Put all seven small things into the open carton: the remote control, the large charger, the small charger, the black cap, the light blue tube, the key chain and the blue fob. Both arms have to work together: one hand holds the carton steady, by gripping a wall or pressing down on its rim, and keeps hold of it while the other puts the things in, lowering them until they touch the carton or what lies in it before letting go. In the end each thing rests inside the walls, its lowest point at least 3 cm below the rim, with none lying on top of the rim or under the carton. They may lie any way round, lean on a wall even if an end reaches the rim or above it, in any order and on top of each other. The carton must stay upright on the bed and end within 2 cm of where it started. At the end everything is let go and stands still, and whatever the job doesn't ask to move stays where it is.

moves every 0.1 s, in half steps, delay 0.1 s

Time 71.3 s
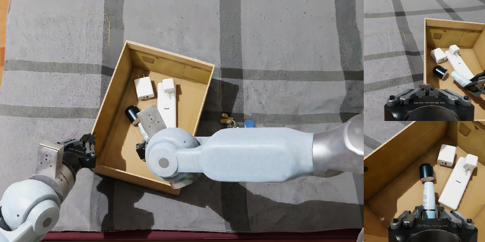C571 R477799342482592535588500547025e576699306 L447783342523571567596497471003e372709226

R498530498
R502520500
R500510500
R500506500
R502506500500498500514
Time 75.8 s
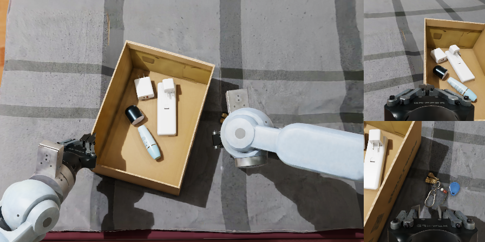C571 R522800343496597524599501511036e605696295 L447783342523571567596497471003e372709226

R503536508
R501522506
R503514504
R500506502
hold
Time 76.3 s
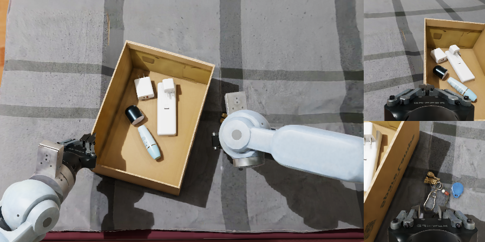C571 R522807344497597524599501511036e603699295 L447783342523571567596497471003e372709226

R502502500500498500473
R502502500500498500473
R502500500502500498482
R502500502502500498487
R498500500500498500488
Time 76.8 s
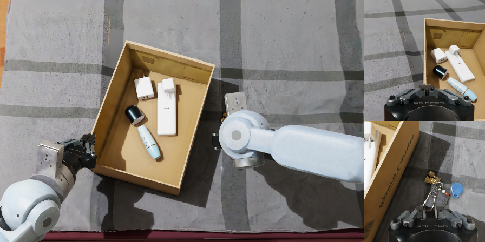C571 R523807344497597524599500511023e602699295 L447783342523571567596497471003e372709226

R498500500500500500488
R502484498
R501468494
R501428490502486502490
R502400484507474503490
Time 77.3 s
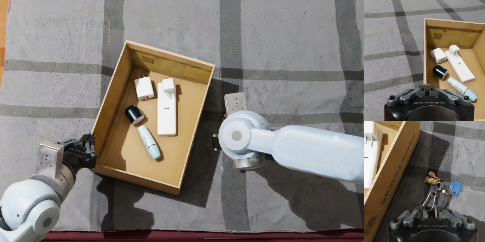C571 R523801342497597523599500516023e604696295 L447783342523571567596497471003e372709226

R498414486507478503490e539464480
R492440485504482501490e523476489
R495470495502490500490
R500488502
hold
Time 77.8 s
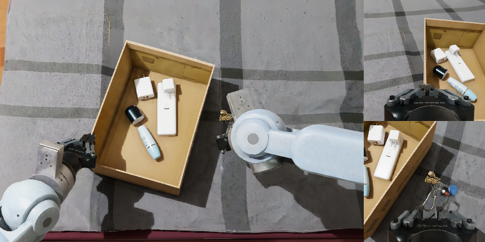C571 R522788339492596526596500528023e610689292 L447783342523571567596497471003e372709226

hold
R497480496
R495464491
R465428483505482503490
R444404474507464503490
R401420474509446505490
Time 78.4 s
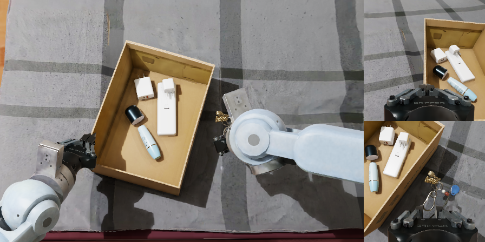C571 R519779336490596526593500536023e609685293 L447783342523571567596497471003e372709226

R371450477509436507490e445460540
R363490478507430507490e423434552
R372514495509428505490
R389550502507430503490
R397568511507430505490
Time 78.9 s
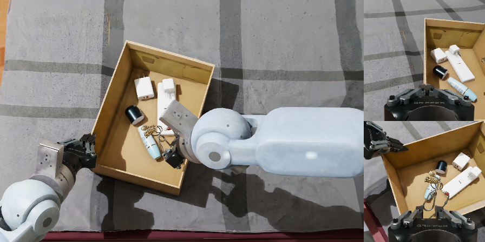C571 R484773330468593519553502585023e593673303 L447783342523571567596497471003e372709226

R424598517505440503490e406516532
R438616521501446504490e401526527
R471606523500462502490
R490586526502478502490
R496562515502490500490
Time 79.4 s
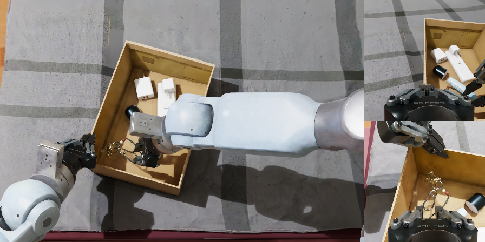C571 R467799333457590501503500600022e571677310 L447783342523571567596497471003e372709226

R497548507
R496528503
R498518502
R496508503
R496502501
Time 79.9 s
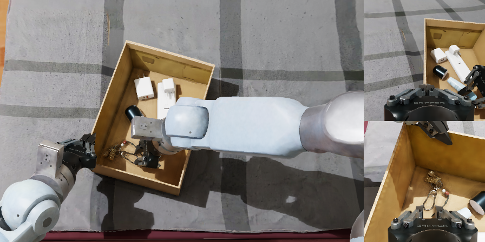C571 R466806333458591501503500600022e567682311 L447783342523571567596497471003e372709226

R498502500500500502514
R498502500500500502512
R500502500500500500509
hold
hold
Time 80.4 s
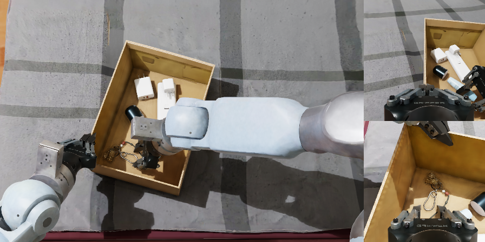C571 R466806333457590501503500600033e568682311 L447783342523571567596497471003e372709226

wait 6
R502484502
R505466503
R521424507500512500500
R535392507500524500500
R558384508500536500500
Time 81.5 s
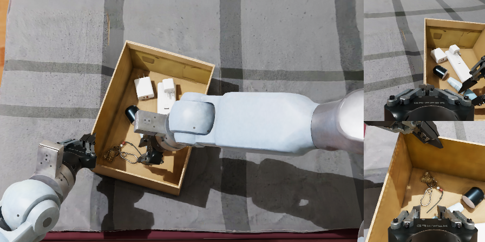C571 R472794336460591506514499599033e576676309 L447783342523571567596497471003e372709226

R571388504498542500500
R594408504498546498500
R602420509498550498500e586440455
R614450507498554498506e580446452
R623470514500554498506
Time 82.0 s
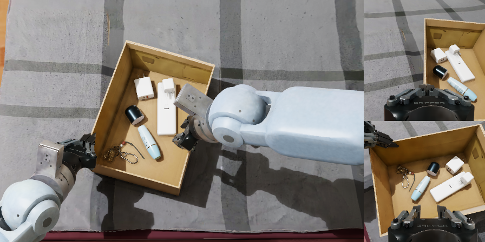C571 R499773342469592523558499581035e599665300 L447783342523571567596497471003e372709226

R627506509496554499509
R624522516498554498506
R612550518496548499508e536506472
R602574519496542501506e524518484
R582580524496532499500
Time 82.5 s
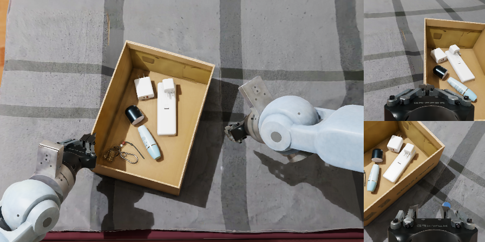C571 R528780346482593531587500550045e612664291 L447783342523571567596497471003e372709226

R562580523496524499500
R527556518498512502500
R508540511
R497516507
R496504501
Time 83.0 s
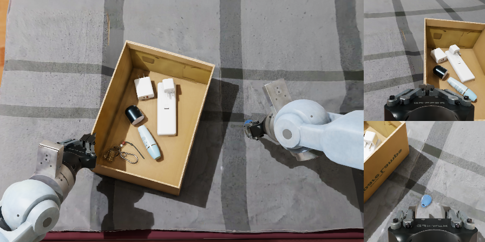C571 R539795351488594532593500537048e613671291 L447783342523571567596497471003e372709226

R494498499
R494496499
R494496499
R494498499
R496498499
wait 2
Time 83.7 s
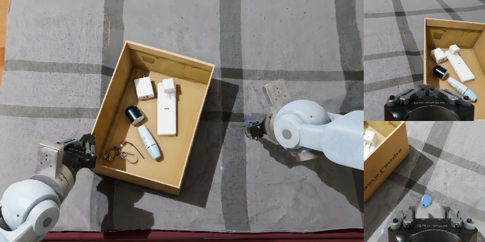C571 R539795351487594532593500537048e612671292 L447783342523571567596497471003e372709226

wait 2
R497510505500496500500
R495522509500492500500
R498540510500490498500
R500552512500490498500
R499546510
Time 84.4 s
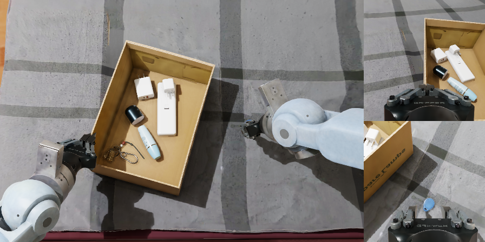C571 R536801354484594531590501544048e610673293 L447783342523571567596497471003e372709226

R503536510
R501524506
R503516504
R502510502e489496508
R502506500e489494508
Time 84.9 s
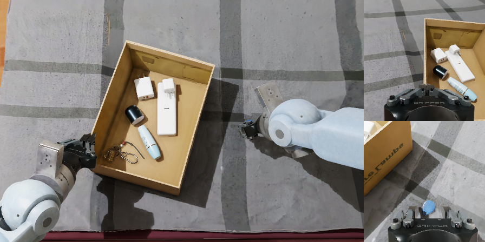C571 R536806355484594531590501544048e608677296 L447783342523571567596497471003e372709226

R504502501500500498464
R502500502500500498464
R502502500500500498475
R502502500500500500489
R502502500500500500489
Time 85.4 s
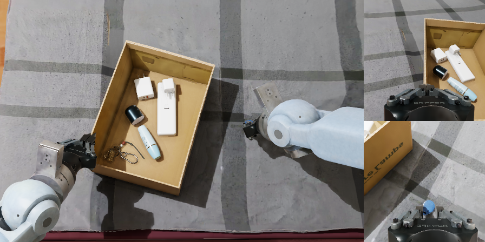C571 R536806355485594531590500544024e606676296 L447783342523571567596497471003e372709226

R502502500500500500489
R502484498
R501466496
R486430498502502500490
R469404498502504502490
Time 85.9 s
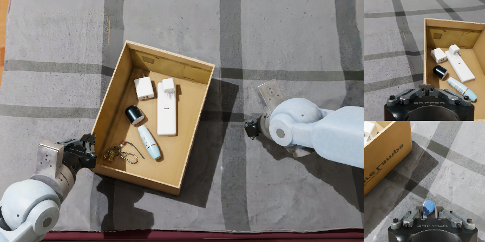C571 R537802354486594531590500543024e608673295 L447783342523571567596497471003e372709226

R460416502505502503490
R470444502505502503490
R484478498
R492490501
hold
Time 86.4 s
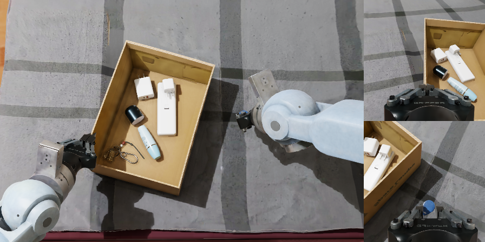C571 R531788355485593533591500541024e608666294 L447783342523571567596497471003e372709226

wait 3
R488484504
R479468505
R443440509502502500490
R415422511504506501490
R382428520507506505490
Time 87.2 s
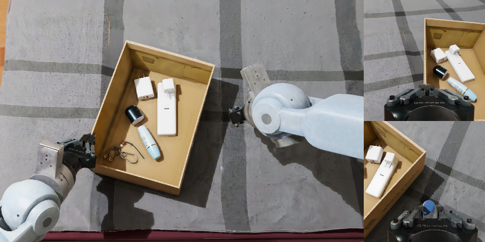C571 R521777356486593534593500538024e602665298 L447783342523571567596497471003e372709226

R372448523509510503490
R370500521509512503490
R374546521509512505490e398580548
R405592512504512501490e414612535
R420612508505512503490
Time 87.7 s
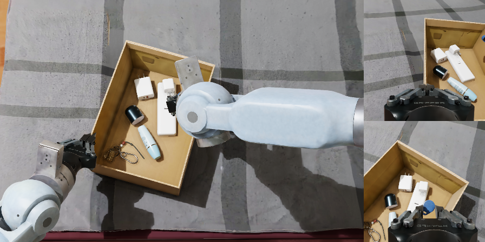C571 R493777361487590543596500529024e582670307 L447783342523571567596497471003e372709226

R452604505504508501490
R476590502502506500490e467588497
R491562505e489574492
R491550495
R492528499
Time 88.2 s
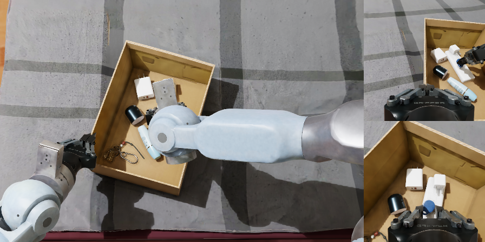C571 R484799363489588546597500523024e570691309 L447783342523571567596497471003e372709226

R496520499
R498512498e505524493
R497508496e507522495
R501508494498500500514
R501506494498498500512
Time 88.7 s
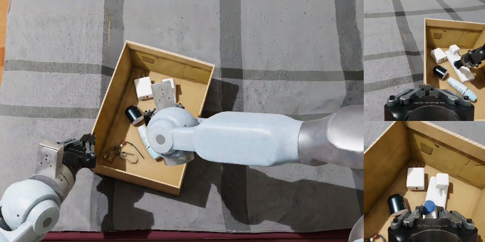C571 R483801363489588547597500523025e570695308 L447783342523571567596497471003e372709226

R501506496498498500509
R500504498
hold
hold
hold
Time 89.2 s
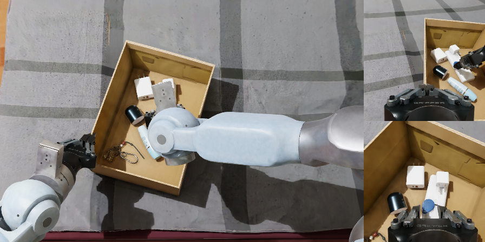C571 R483802363489588546597500524034e572695308 L447783342523571567596497471003e372709226

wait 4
R502482498 L500500500500500500517
R503464495 L500500500500500500517
R513420482504502501500 L500500500500500500521
R521388466506500501500e563474491 L500500500500500500511
R526376444507498503500e579476484 L497490494500500500508e489472506
R532380431507498505500 L496478486e484456504
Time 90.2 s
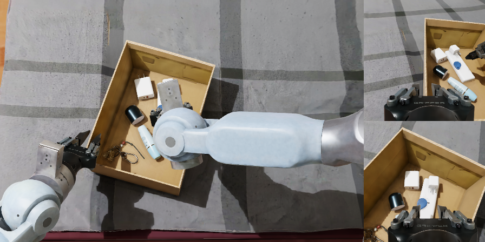C571 R488786358490587548597499522034e579690307 L447783342523571567596496471026e371707226

R530394431507498505500 L492448471500502500505
R526402442505498503500 L489428455
R516432459 L489426453502502500511
R507452481 L493436453500502500510
R505478491 L496458462498502500506
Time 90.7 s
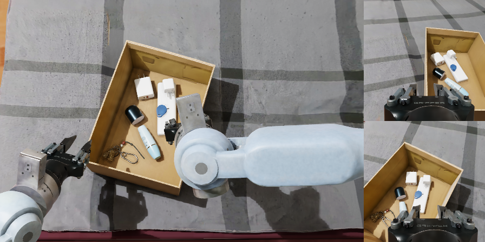C571 R495764345488585551597500523034e592681304 L443768334523570567596496471036e366685224

R502488498e498462502 L498472476
R500494500e496466503 L502490488
R501492504 L503500493
L504502497
L504502497
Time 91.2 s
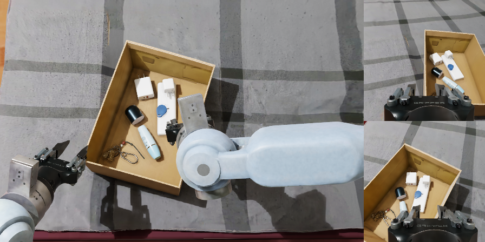C571 R496762344488585551597500523034e593677304 L442763330523571567596496471040e366670224

L504502497
L504502497
L504500497
hold
hold
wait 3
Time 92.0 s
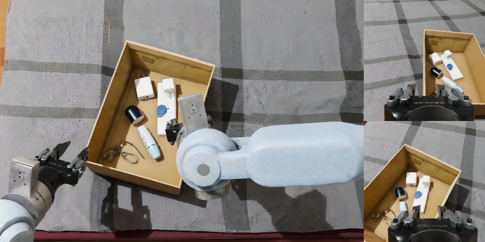C571 R496761344488585551597500523034e593676304 L443763330523571567595496470040e366670224

hold
hold
hold
hold
hold
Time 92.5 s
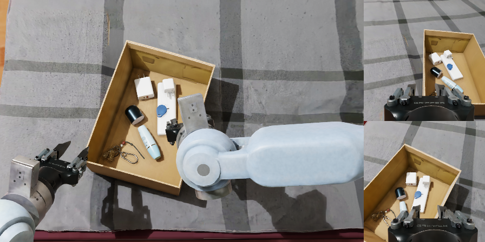C571 R496761344488585551597500523034e593676304 L443763330524571567595496470040e366670224

hold
hold
hold
hold
hold
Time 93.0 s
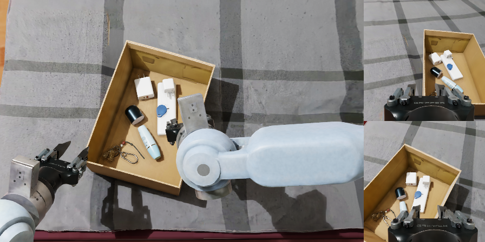C571 R496761344488585551597500523034e593676304 L443763330524571567595496470040e366670224

done
